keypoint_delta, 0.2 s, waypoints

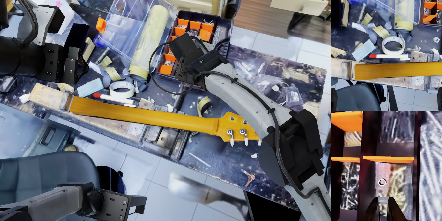R 18 686 387, -7 87 48, 95 20 -24, 10. L -262 408 267, 11 89 43, 97 -1 -23, 98. Camera 721, -9 93 35, 100 10 0

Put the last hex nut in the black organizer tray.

R504493504509500501490496506 L500500500505500499496500501
